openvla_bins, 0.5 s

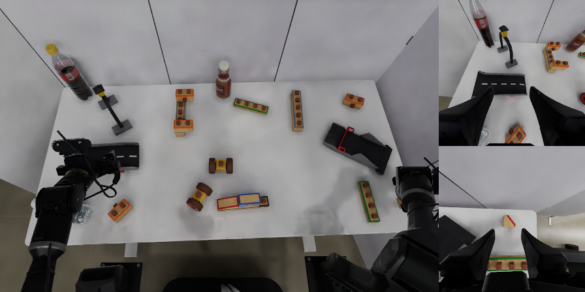R 547 149 791, 49 34 80, 6 90 -42, 51. L -324 27 730, -8 -36 93, 99 -9 5, 67. Camera 852, 0 -43 -90

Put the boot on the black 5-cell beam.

128 127 127 130 129 129 133 128 128 128 128 128 128 174
